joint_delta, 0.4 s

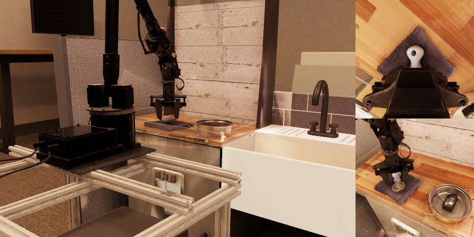R joints 10 5 41 6 40 -31, 256 51 31, 7 5 -100, 62 -79 0, 33. Camera -516 -560 203, 79 59 -18, 60 -80 0

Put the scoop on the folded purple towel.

R552396443471676665514
